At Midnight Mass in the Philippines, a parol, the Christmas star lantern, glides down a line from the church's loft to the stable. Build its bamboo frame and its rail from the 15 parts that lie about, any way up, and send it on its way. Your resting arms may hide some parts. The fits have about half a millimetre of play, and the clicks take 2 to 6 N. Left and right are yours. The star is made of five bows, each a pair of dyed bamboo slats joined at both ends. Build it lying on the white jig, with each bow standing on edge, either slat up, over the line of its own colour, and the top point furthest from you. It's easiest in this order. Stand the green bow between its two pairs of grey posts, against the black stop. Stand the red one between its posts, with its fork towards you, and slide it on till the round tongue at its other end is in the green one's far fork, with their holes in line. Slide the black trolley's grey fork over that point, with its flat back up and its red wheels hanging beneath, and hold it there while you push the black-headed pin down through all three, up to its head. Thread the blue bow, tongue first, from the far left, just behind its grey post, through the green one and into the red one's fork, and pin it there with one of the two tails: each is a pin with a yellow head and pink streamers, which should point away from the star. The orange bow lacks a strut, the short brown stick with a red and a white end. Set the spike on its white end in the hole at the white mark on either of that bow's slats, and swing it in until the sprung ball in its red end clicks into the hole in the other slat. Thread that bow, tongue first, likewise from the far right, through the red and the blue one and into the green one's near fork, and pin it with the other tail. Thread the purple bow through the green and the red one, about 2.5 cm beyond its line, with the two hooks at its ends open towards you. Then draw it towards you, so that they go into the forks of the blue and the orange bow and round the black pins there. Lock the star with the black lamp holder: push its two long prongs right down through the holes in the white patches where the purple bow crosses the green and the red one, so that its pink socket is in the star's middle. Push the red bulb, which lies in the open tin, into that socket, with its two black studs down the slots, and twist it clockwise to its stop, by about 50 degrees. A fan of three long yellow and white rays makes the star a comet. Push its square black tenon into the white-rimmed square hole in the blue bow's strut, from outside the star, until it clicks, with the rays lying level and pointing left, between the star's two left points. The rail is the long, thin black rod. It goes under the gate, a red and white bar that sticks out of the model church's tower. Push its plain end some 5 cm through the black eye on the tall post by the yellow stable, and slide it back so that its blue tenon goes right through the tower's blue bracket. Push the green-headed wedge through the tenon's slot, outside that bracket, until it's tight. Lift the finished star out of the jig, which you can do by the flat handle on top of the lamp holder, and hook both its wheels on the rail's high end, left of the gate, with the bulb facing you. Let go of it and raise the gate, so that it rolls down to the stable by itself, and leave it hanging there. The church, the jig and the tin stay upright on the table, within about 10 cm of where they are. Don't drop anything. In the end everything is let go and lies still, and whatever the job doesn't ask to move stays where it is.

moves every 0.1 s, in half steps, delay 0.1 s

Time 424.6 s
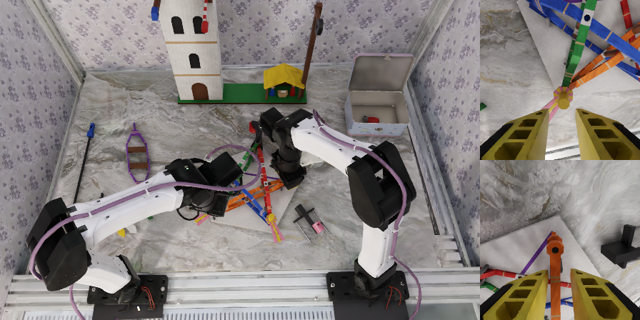C561 R526725355503600493543492410022 L475712333506597523597500474026

R491446517517504509500 L507478499507502496500
R491446517517504509500 L513476505507502493500
R489446515517504509500 L517476506509502492500
R492452515514504509500 L515476508509502492500
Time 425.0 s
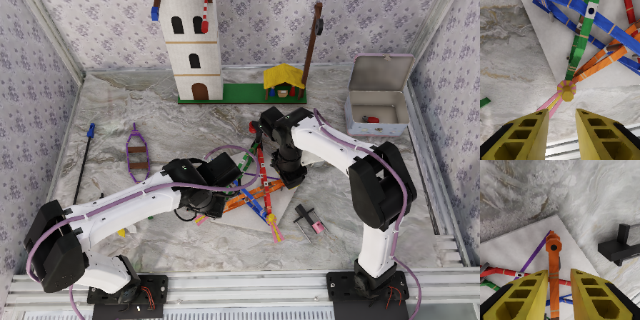C561 R526723355502600493543493410022 L474712332505597522597501474026

R492464515512504508500 L511480506509502492500
R492484515510502505500 L507486507507500493500
R493500510 L504492507506500497500
R495504510 L504498507
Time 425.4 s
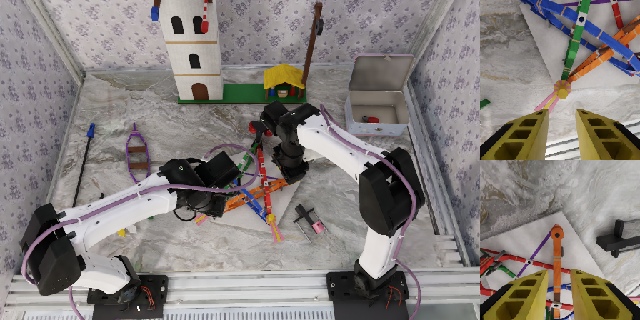C561 R525718356500600498543498410022 L475709332508597524596499473026

R498504510 L503500506
R497504508 L501502504
R497504508 L501504504
R497504508 L500504503
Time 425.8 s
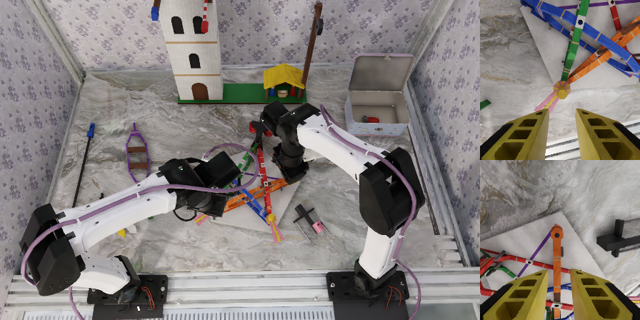C561 R525718356499600498543498410022 L475709332508597525596499473026

R497504508 L500504503
R498504507 L501504501
R500504503 L501504501
R501504501 L501504501
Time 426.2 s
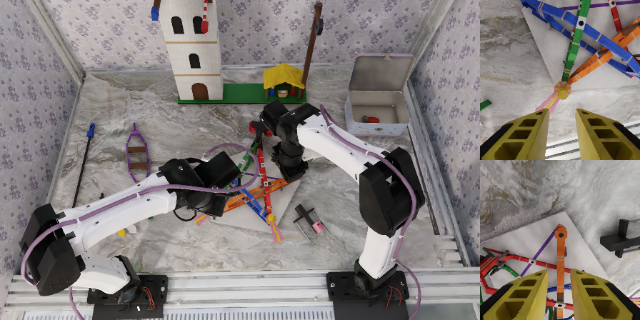C561 R525718357499600500543500410022 L475709332507596525596500473026

R501504499 L501504501
R501504499
R502504496
R502504496
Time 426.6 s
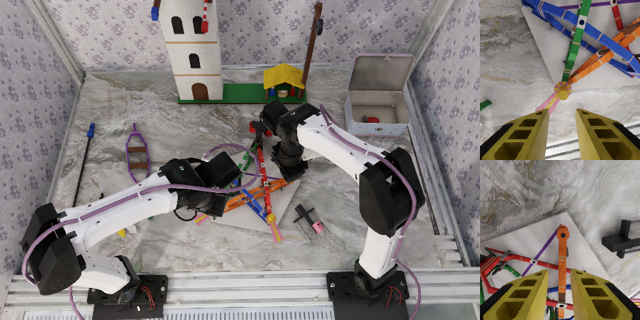C561 R525718357499600500543500410022 L475709333507596525596500473026

R502504496
R503504497
R503504497
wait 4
R508492503501492501500 L486502526503494500500
R518482508504482504500 L471502554506488500500
R525474510505472506500 L460502575510484502500
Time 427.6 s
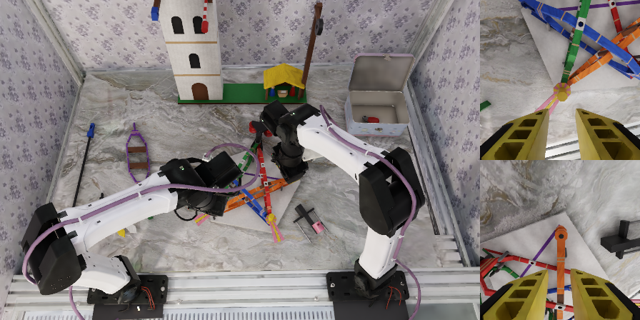C561 R525718357499600499544500410022 L474709335507596526597499476026

R524472511505474506500 L466500564510488502500
R524466511510470507500 L465502559511492503500
R524466508510466507500 L458502563513494505500
R528462507510464507500 L446504574512490508500
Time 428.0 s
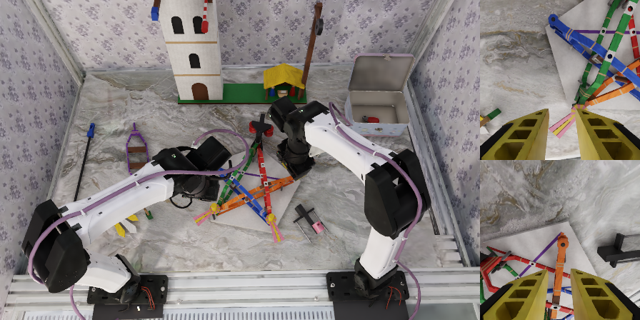C561 R530716358498600502554503416022 L468710345504595531599500486026

R522468507507470507500 L452506560510492507500
R521468505508468506500 L452512555509496510500
R523470501508464506500 L448514556511496512500
R525466501510462507500 L436520564512494513500
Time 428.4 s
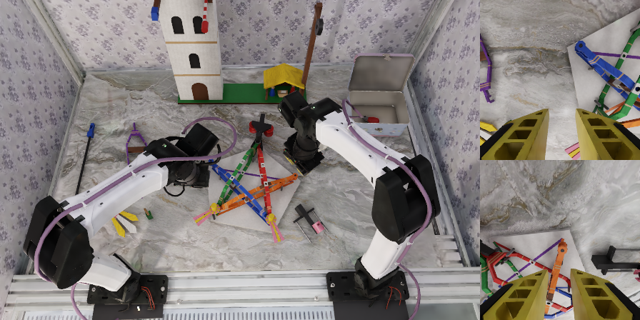C561 R534712360496600506564507424022 L461711354499593536600504493026

R521468502510468507500 L446520550509494513500
R518468502510468507500 L443526541508496514500
R518470499508464506500 L437528541506496516500
R524468500510462507500 L423532546506494519500
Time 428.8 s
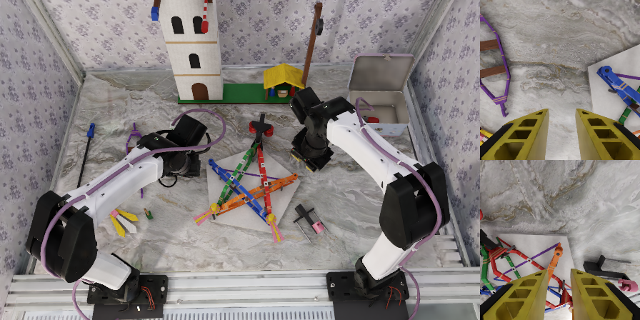C561 R538709361494599509573510433022 L453713362493591540600508499026

R518470499508468506500 L433526537506494516500
R519470497508468506500 L434526531505496517500
R517470495510464505500 L429524530505494517500
R523468495511462503500 L418530535505492520500
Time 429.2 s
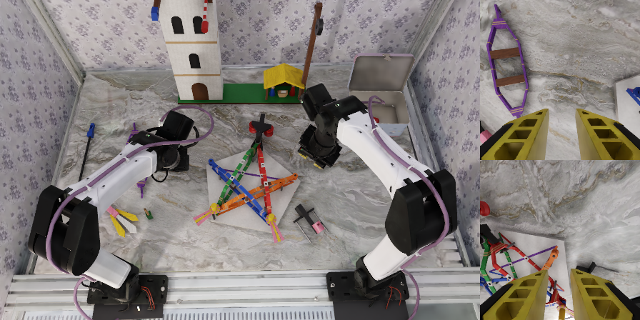C561 R542706362493599513581513443022 L443716368485589542599515505026

R517472495510468505500 L428526525504494516500
R517472495510468505500 L428524522502494517500
R519472494511466503500 L424522521503494519500
R523470492513462502500 L408528522503490521500
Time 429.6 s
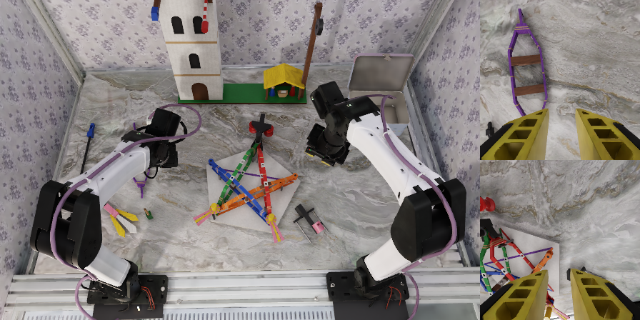C561 R546703362492598517588515455022 L432718373476587543597521512026

R516472494511468503500 L424526512501494518500
R514470495513466502500 L425524510501494518500
R516472494511464500500 L422522509501494518500
R520472492513462499500 L408526506499490520500
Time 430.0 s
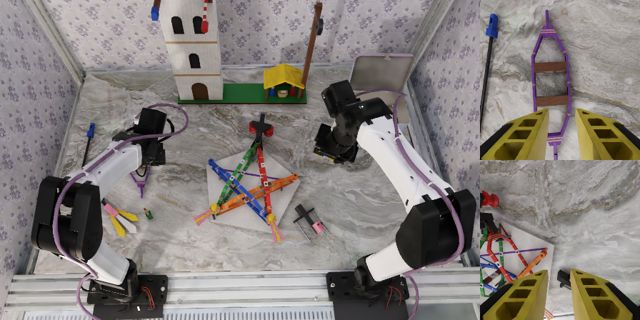C561 R550700362491597521593515467022 L420721376467585542594527518026

R516474494511468500500 L423522502498492518500
R520470490513462499500 L455514501498498513500
R526466490517456498500 L480508499498502510500
R533462486520450495500 L490508495498504507500
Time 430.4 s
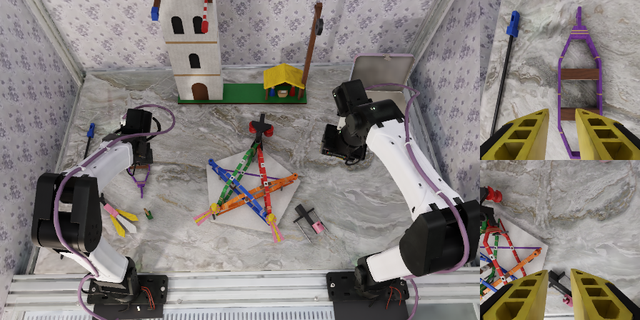C561 R555697361491596525597514481022 L411723377461582541592532523026

R533458483522446491500 L492510494497502506500
R518468487517456495500 L490512493496502504500
R515474486514456492500 L492512491496502504500
R515480486513460493500 L493510493
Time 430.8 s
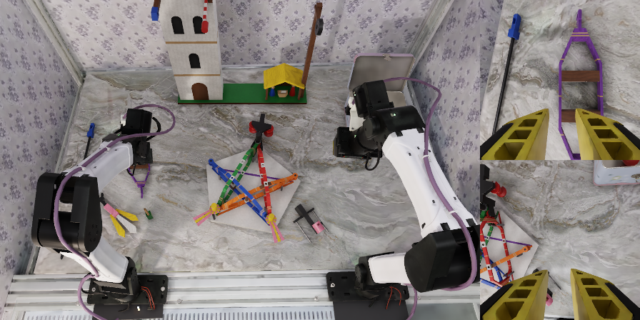C561 R560692360491594532600509500022 L411723377460582541591533523026

R515478486513462493500 L497506494
R508478488510468496500
R503480489510470496500
R503482489509472498500
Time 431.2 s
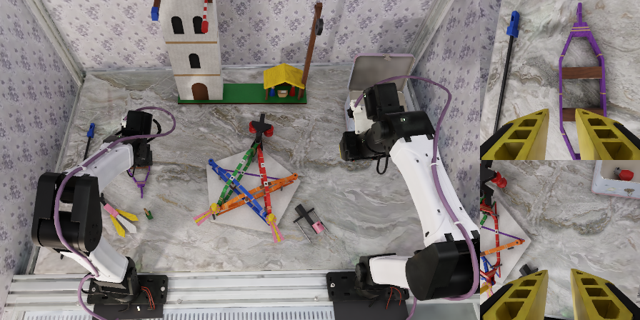C561 R564690358492593535599504513022 L411724376459582540591535521026

R506482489509474498500
R506480489511474498500
R505480487511474498500
R500482489510478499500
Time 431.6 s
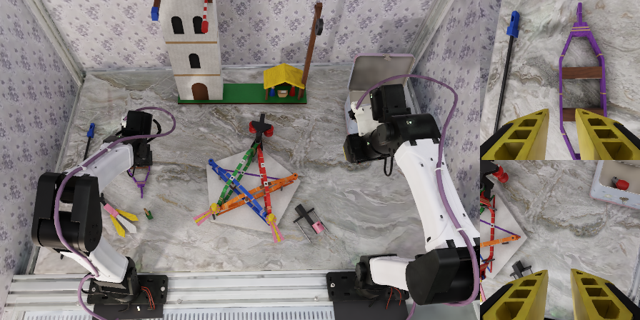C561 R566689357492593537598499522022 L411724376459582540591535521026

R497484494507482502500
R493488495506486503500
R492492497504490504500
R490492495503490506500
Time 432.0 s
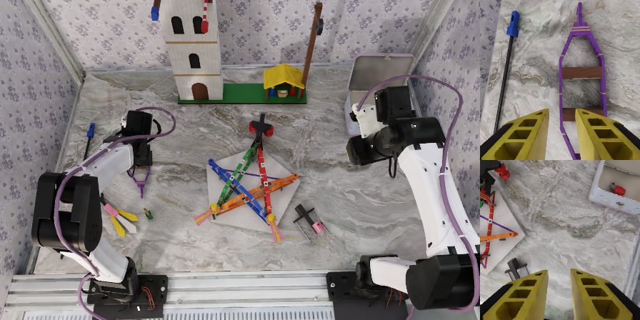C561 R567688357492592538597497526022 L411724376459582540591535521026

R492490497503492506500
R492490497504494504500
R494492497
R496494498
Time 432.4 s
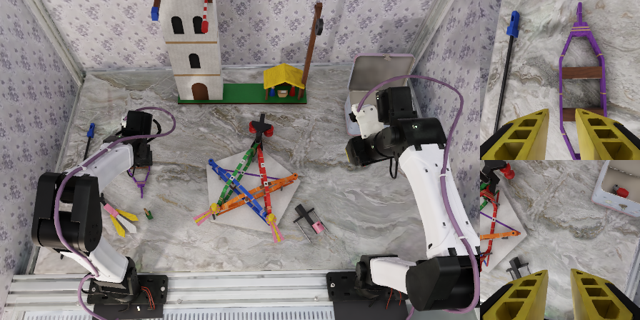C561 R566687356489591539596499529022 L411724376459582540591535521026

hold
hold
hold
hold
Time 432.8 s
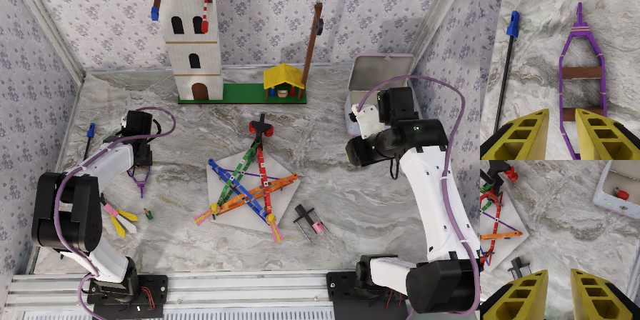C561 R566687356489591540596499529022 L411724376459582540591535521026

L491512511504500502500
L485522519
L483524523506500503500
L483524523
L486520521
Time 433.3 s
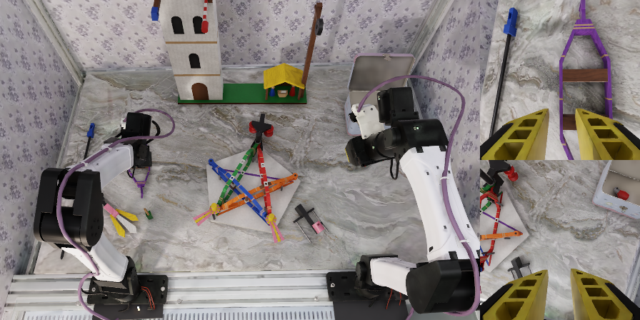C561 R566687356489591540596499529022 L409728377459582540591535522026

L488518519
L491512517
L491512514
L491512511
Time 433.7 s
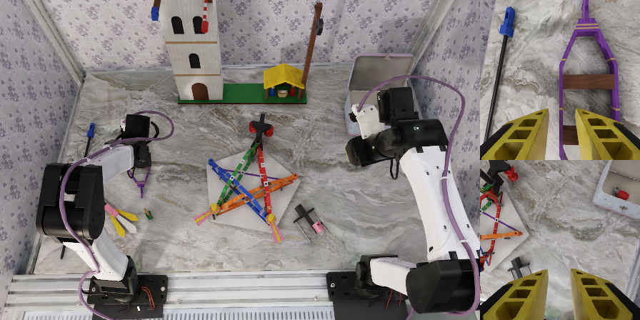C561 R566687356489591540596499529022 L408731379458581541591536523026

L488516508500500500500
L490518507
L493514507
L497508508
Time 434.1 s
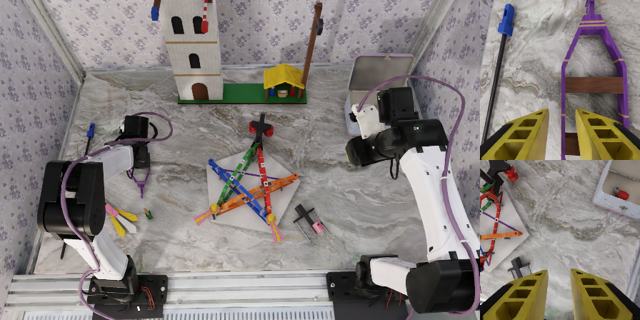C561 R566687356489591540596499529022 L406733379457581541590536523026

L498506507
L498504504
L498504504
L498504504
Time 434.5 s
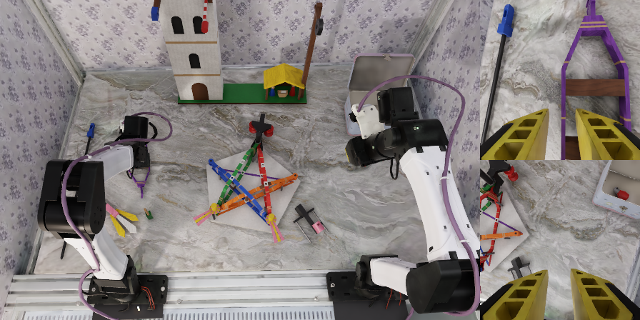C561 R566687356489591540596499529022 L406733380457581541590536523026

L500504503
L503504503
hold
hold
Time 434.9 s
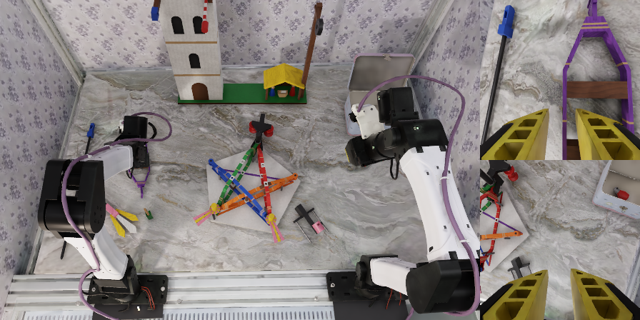C561 R566687356489591540596499529022 L405733380457580541590536523026

hold
hold
L503500500497500500474
L501500499497500500474
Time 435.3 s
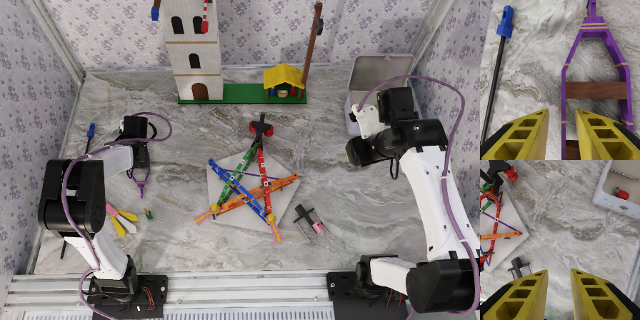C561 R566687356489591539596499529022 L406733380458581541590536523010

L501498499497500500490
hold
hold
hold
hold
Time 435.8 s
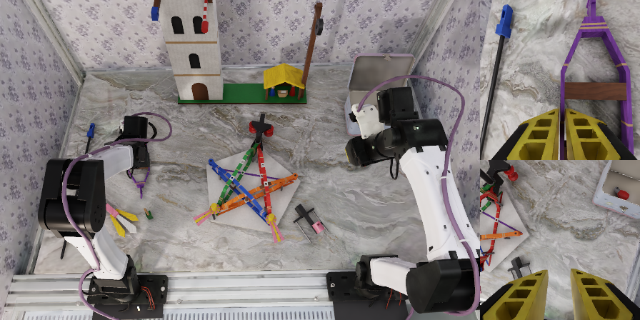C561 R566687356489591539596499529022 L406733380458581541590536523004

hold
hold
hold
hold
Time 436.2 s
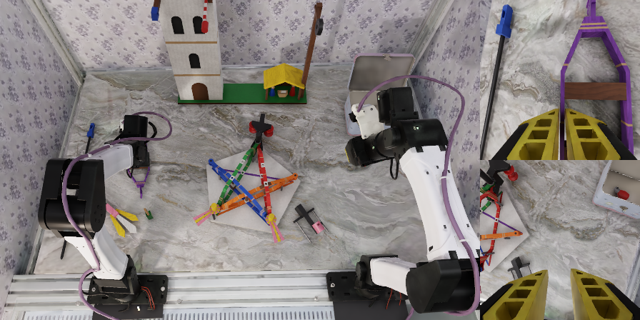C561 R566687356489591539596499529022 L406733380458581541590536522004

hold
R485498525506488500524 L503472500499502499497
R471498548513476499524 L507442502
R469496553516474499513 L507434505
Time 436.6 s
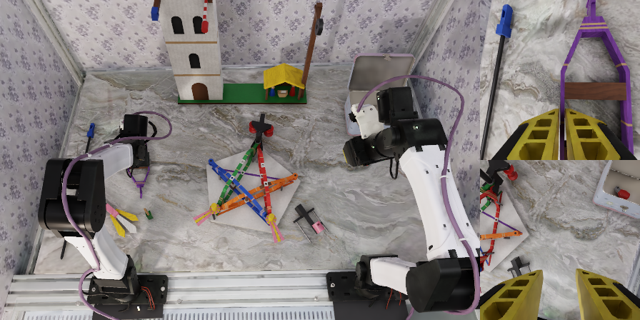C561 R565689357489592538595499531045 L406732380458582538591536521004

R456486568524466500500 L533436513499510490497
R447476576531460501500 L559442519497518481497
R450474570530462503500 L563454518495520480497
R444470576532460503500 L579460515492524477497
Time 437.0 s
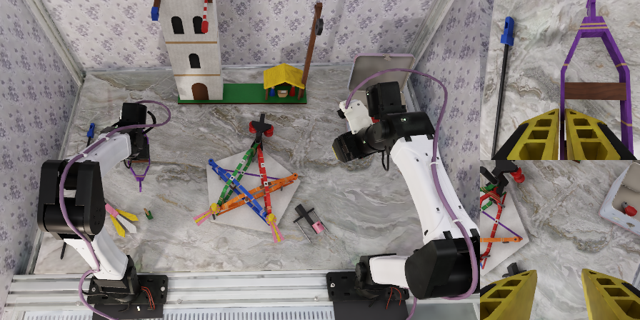C561 R560691365484590540590496543046 L411724383465585538594531516004

R440464580538458503500 L586470508487528474497
R442462573535462503500 L578474505488526478497
R439464572538462503500 L583476502487526477497
R436464572538460503500 L587480494483528475497
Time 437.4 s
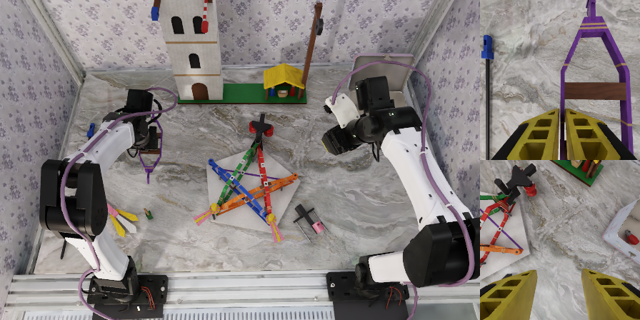C561 R554692372479587545583492555046 L421719385479590537598521505004

R439462567537462504500 L579482495483526478497
R435468565537460504500 L584476491483526475497
R432466565538460503500 L588474484481526474497
R435466560537462504500 L581476482481524477497
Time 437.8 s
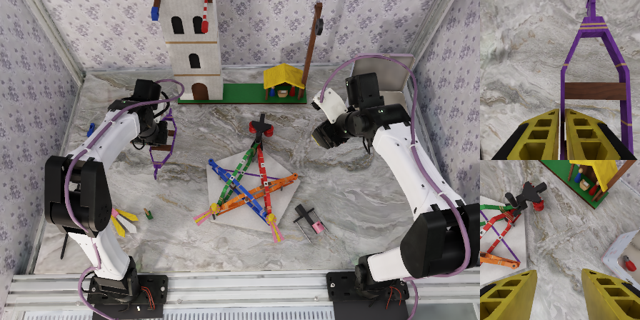C561 R547692379472582549574486566046 L432715386493595532599510493004

R432470559537462504500 L586470475481526477497
R432472559538460506500 L586468470480526475497
R434474555537462504500 L581468469481526477497
R431476549537460504500 L584466464480526475497
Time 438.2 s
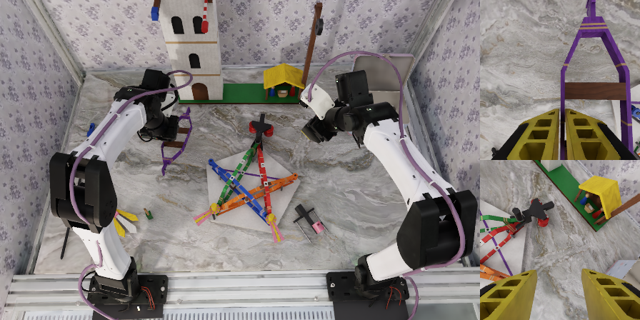C561 R540693385464577553563479575046 L444709384506597525598498482004

R429480547538460506500 L584464458478526474497
R430480542535462506500 L581464455478524474497
R425488539538458506500 L560476464484518480497
R418492538541454506500 L535490473488512487497
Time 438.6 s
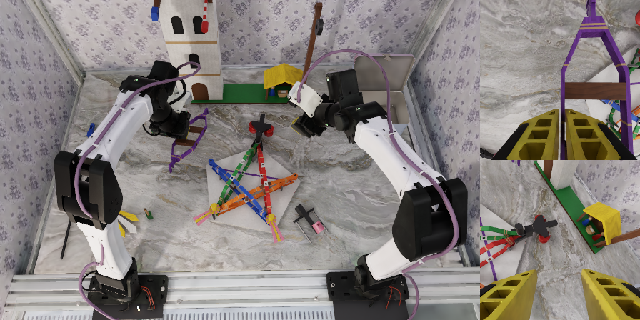C561 R532693391455571555552470580046 L454704381519597516595486474004

R411494536545450505500 L519500482492508491497
R407492534548448505500 L515500489495508494497
R407488529551448505500 L514496495499506496497
R407484523552448506500 L513496496500506494497
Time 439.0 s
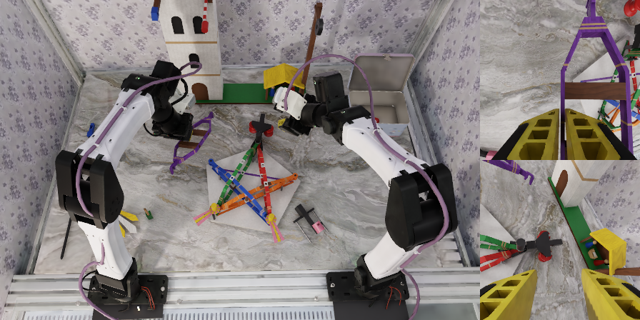C561 R521697394444563554535459584046 L455704379521597512595483473004

R409484516553450508500 L511496498502504496497
R410484512553450508500 L510498499
R412484505553452508500 L507498499
R412484502553452508500 L503498500
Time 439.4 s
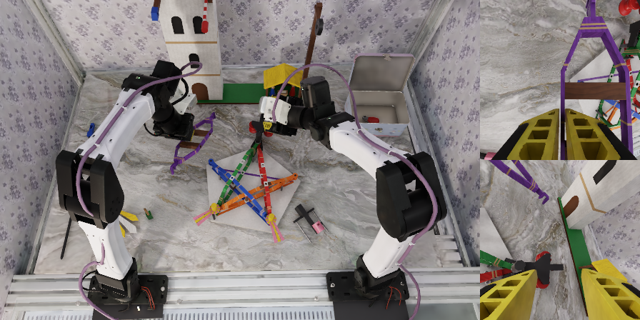C561 R509700396433553552518444581046 L457704378523597512594482471004

R414484495556452508500
R417484489556452508500
R421486483558452510500
R423484478558454510500
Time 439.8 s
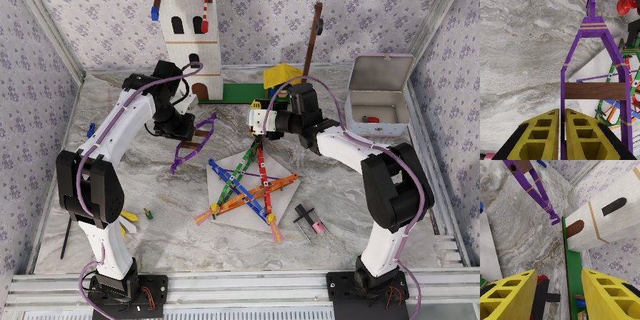C561 R499702395422543546504430571046 L457704378523597512594481471004

R443478485546464509500
R447478481544468509500
R453478481542470510500
R454484477541470509500
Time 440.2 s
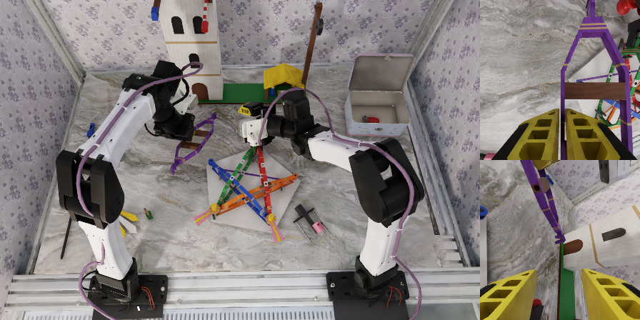C561 R492702393416534542497419559046 L457704378523597512594481471004

R463488480531476507500
R468488480528478507500
R471484480528480507500
R471490480527480508500
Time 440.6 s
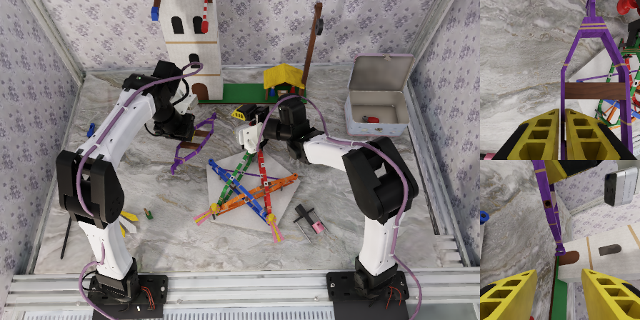C561 R488702391412529538493414551046 L457704378523597511594481471004

R473494479525480507500
R473494479525480507500
R473492479525480507500
R475490482522482507500
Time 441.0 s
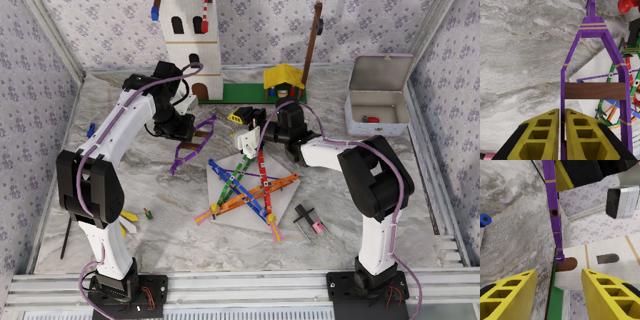C561 R486703389410526535492411544046 L457704378523597511594481471004

R481490485518486505500
R486490488514488503500
R488490490513490505500
R489490488511490503500
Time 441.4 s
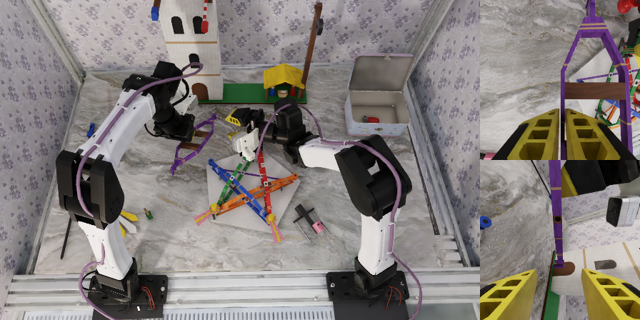C561 R485703388409525534491409541046 L457704378523597511594481471004

R488490490510492505500
R491494490508492503500
R493496493506494503500
hold
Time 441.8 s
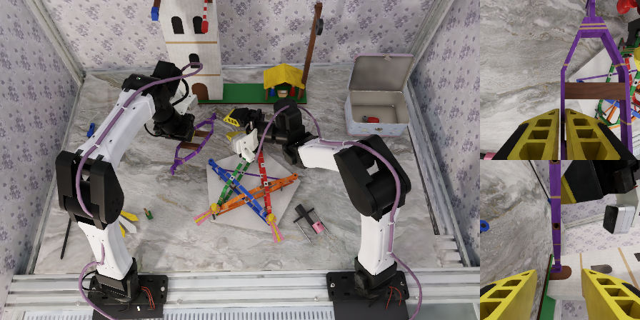C561 R483702387407521531491408537046 L457704378523597512594481471004

hold
hold
hold
hold
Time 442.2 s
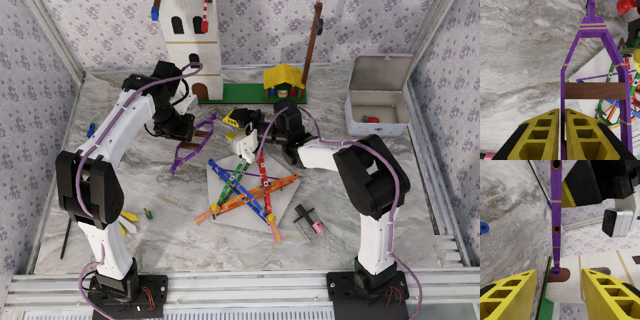C561 R483702387407521530491407536046 L457704378523597512594481471004

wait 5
R484506506499502501500
R470510511
R465508513497504503500
R462496518500506503500
R468480524503508506500
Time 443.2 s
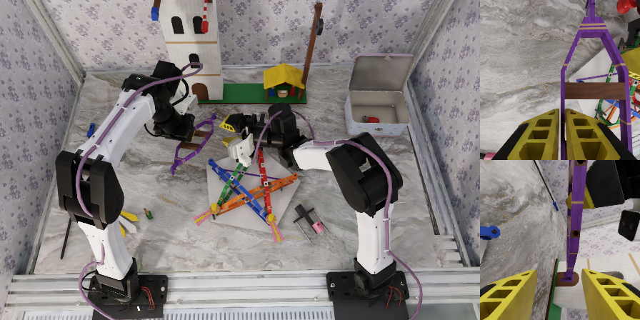C561 R479708386407524528489409539046 L457704378523597512594481471004

R471474527503508506500
R476478524503508506500
R479480522501506504500
R478478520501504504500
